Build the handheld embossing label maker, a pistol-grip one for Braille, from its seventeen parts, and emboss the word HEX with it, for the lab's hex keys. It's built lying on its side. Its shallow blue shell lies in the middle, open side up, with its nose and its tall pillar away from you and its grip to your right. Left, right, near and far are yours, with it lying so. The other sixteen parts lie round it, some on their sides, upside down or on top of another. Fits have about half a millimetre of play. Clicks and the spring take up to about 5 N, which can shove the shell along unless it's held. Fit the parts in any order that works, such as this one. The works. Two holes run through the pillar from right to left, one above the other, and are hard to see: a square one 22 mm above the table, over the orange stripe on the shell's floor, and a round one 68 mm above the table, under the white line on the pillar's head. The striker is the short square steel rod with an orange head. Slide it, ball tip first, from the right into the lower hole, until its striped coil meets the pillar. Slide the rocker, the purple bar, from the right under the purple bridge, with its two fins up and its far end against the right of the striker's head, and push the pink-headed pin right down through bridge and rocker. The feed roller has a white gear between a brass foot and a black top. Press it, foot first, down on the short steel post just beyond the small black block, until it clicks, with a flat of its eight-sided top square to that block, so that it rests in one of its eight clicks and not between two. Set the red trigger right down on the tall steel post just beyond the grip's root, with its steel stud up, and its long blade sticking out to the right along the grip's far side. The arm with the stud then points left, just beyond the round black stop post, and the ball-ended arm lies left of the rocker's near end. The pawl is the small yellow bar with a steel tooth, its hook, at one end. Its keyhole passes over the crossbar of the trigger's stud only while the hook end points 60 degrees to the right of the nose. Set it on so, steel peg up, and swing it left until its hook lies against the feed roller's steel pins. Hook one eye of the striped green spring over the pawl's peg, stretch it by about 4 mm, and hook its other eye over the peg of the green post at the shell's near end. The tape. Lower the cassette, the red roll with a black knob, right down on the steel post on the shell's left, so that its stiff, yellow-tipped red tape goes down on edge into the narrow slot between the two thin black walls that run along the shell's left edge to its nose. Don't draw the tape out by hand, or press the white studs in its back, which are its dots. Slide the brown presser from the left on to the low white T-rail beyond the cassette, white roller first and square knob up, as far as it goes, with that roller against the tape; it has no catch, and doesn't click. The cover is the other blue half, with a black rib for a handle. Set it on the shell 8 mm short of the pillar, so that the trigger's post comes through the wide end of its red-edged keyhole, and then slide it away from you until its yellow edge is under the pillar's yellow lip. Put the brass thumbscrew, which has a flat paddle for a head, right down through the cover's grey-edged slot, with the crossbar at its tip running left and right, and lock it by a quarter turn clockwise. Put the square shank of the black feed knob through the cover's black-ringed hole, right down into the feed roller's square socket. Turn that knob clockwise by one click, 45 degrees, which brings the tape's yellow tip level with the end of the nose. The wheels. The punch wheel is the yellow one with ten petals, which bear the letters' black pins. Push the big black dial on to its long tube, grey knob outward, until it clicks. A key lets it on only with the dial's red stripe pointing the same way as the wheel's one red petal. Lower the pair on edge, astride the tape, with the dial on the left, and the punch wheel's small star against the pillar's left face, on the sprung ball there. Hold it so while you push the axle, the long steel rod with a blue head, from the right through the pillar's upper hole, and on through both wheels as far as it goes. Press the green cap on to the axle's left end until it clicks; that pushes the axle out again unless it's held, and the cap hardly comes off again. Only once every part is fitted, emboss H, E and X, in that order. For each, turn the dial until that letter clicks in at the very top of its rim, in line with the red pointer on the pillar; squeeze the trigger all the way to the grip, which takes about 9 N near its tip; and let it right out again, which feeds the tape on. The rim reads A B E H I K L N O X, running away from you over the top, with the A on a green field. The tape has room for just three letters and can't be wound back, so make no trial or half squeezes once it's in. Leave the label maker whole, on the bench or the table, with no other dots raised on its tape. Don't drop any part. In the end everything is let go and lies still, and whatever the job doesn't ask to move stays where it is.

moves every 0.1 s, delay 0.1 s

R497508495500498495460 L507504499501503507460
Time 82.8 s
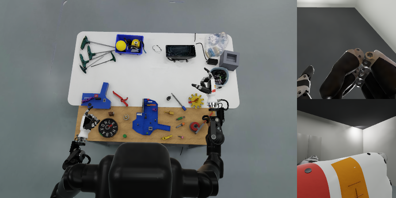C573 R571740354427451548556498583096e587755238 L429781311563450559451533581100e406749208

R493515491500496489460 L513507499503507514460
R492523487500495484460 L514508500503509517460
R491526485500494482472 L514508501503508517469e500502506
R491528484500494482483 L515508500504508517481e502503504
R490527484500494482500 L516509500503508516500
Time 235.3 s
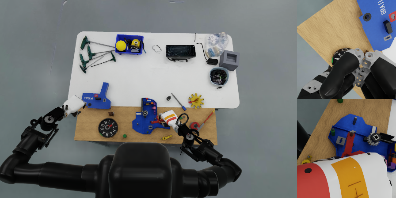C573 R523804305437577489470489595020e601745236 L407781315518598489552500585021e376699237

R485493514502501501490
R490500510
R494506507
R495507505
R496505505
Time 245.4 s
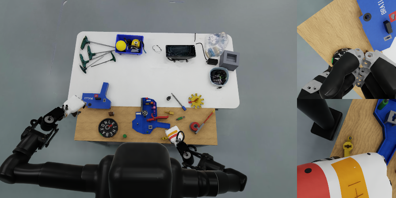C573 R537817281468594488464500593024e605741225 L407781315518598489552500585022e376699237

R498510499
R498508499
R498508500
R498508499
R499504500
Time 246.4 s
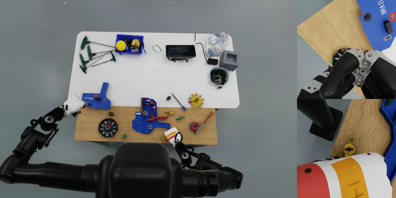C573 R536825280468594487464500593024e602744227 L407781315518598489552500585022e376699237

R500499501500500500480
R500499502500500500494
R500500500500500500494
R500500500500500500494
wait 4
R500490500
R500480500
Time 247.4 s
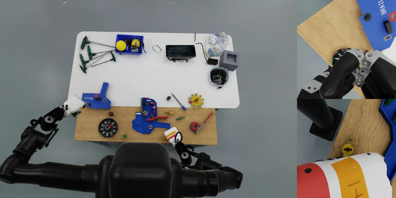C573 R536824280468594487464501593012e602744228 L407781315518598489552500585022e376699237

R491474512500498500494
R481473523500496500494
R475478530502496500494
R474485529502496501494
R474489528501495501494
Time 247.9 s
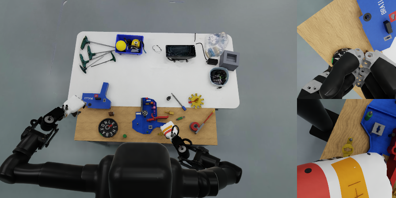C573 R529813288469594485460501592012e601745234 L407781315518598489552500585022e376699237

R483492520501497500494
R483492520501497500494
R479492523500496500494
R475489529501495500494
R483492520501497500494
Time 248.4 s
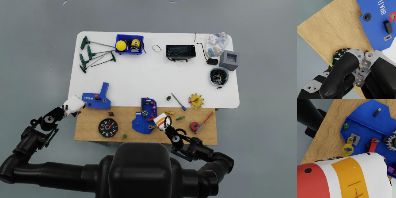C573 R519810299470594483454501589012e594748245 L407781315518598489552500585022e376699237

R484494518501497500494
R484496518500497500494
R483494519501497501494
R487495514
R492502509500498500494
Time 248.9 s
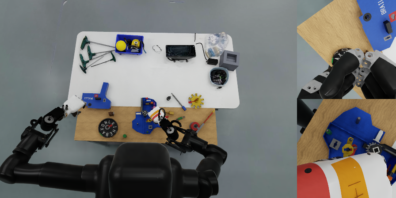C573 R511807308470594482449500586012e588749253 L407781315518598489552500585022e376699237

R495508506
R497509504
R497507503
R498507502
R499507501
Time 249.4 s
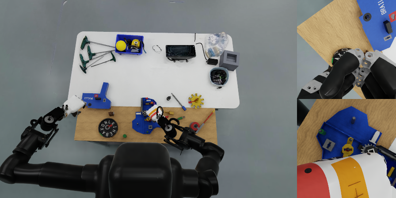C573 R509810311470594481448500585012e585749256 L407781315518598489552500585022e376699237

R499508500
R499507499
R500504499
hold
hold
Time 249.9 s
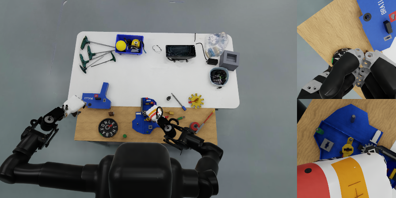C573 R509813311470594482448500585012e584750256 L407781315518598489552500585022e376699237

hold
R499501500
R499501501
R499502500
R499503500
R499504500
R500504500
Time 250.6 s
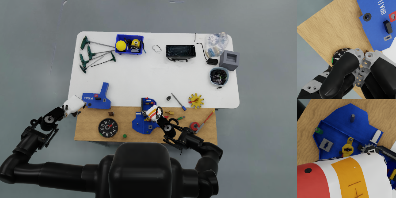C573 R508814311470594482448500585012e584750256 L407781315518598489552500585022e376699237

R500504500
R500504499e500497505
R500505499e500497506
R501506501
R501507500
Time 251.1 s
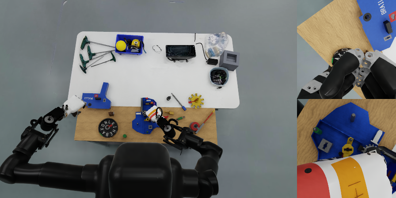C573 R508816311470594482448500585012e583750257 L407781315518598489552500585022e376699237

R500505500
R500504500
R500503500
R500503500
R500503500
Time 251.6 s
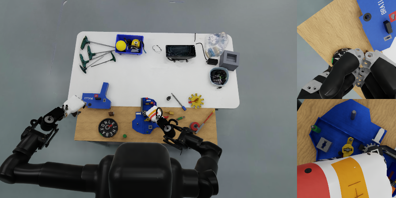C573 R508818311470594482448500585012e583750257 L407781315518598489552500585022e376699237

R500503499
hold
Re500497505
Re500497505
hold
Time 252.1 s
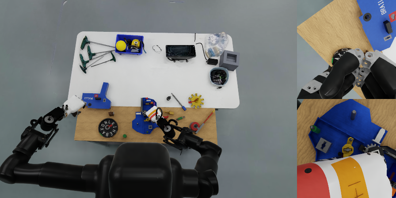C573 R508819311470594482448500585012e583749257 L407781315518598489552500585022e376699237

hold
hold
R500500501500493499494
R499500502500485499494
R499500503500482500494
R499500503500482500494
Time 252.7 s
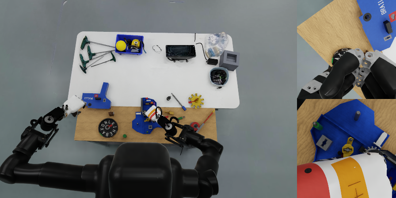C573 R508819311473594478437500577012e584746261 L407781315518598489552500585022e376699237

R499500503500482499494e501480522
R499500503500482499494e498479523
R499499504501481499494
R499500503501481500494
R498500504500482500494
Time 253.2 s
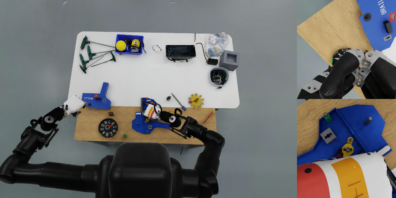C573 R507819312482594470415500552012e583738270 L407781315518598489552500585022e376699237

R498500504500482499494
R498500504501482499494e484486518
R498500504501482500494e481486518
R498500504501481499494
R497500504501482499494
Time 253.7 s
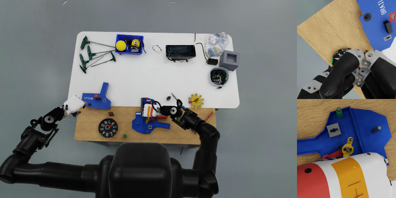C573 R506819313492593465402500521012e576733278 L407781315518598489552500585022e376699237

R497500503501482499494
R497500503501482500494
R498500503501490500494e474479516
R502500505502493498494e486486509
R502500504501496498494
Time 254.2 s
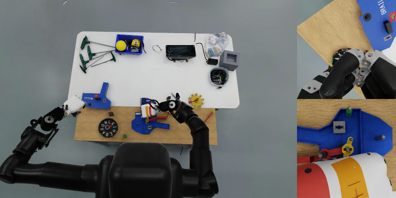C573 R505819313500594465400499498012e564728284 L407781315518598489552500585022e376699237

R501500503
R502500503e505504498
R502500502e509506496
R502500502e511508495
R502500502e511508496
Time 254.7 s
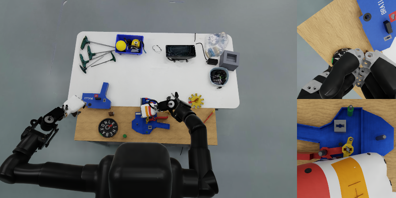C573 R505819314502594466400500496012e560726285 L407781315518598489552500585022e376699237

R501500502e511508496
R501500502e511508495
Re511508495
Re511508495
Re511508495
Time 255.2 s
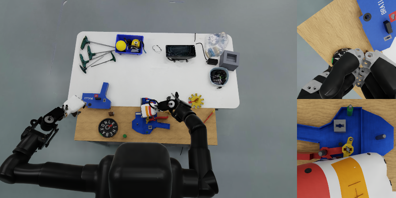C573 R505819314502594466400500496012e560725285 L407781315518598489552500585022e376699237

Re511508495
R500500500500500500516
R500500500500500500516
R500500500500500500511
R499499499500500500505
hold
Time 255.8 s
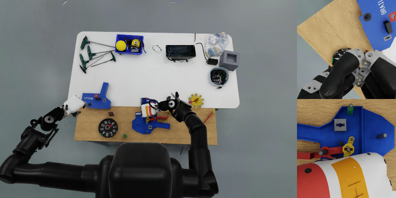C573 R506819314502594466400501497016e560725285 L407781315518598489552500585022e376699237

hold
R499491501
R499481502
R507469503501506500514
R515463502502511500514
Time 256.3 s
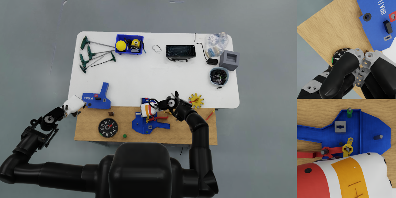C573 R506814314502594466400501498019e564720286 L407781315518598489552500585022e376699237

R526469501502515499508
R530476500502517499500
R532484498502518498500
R531487499503519498500
R530490498502519499500
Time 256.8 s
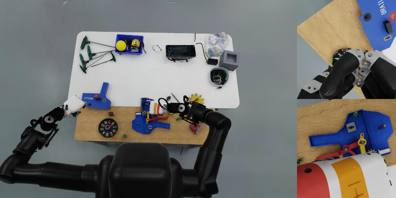C573 R518802315494595471404502527026e580703285 L407781315518598489552500585022e376699237

R531492497502519499500
R531495497502519498500
R530497497502519498500
R529500498502519499500
R530502497502519499500
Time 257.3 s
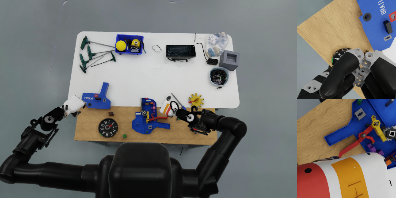C573 R533799315488597479419503559026e592698279 L407781315518598489552500585022e376699237

R530505496501519499500
R530507496501519499500
R530511496502519499500
R529513495502519499500
R526515495501518499500
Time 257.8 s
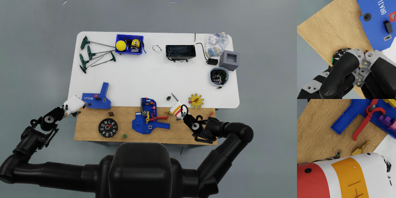C573 R549802314484598488444501583026e598700274 L407781315518598489552500585022e376699237

R522515495500515499500
R517513496500511499500
R509513497501507500500
R504513498501504500500e502515496
R502512498500502500500e503514495
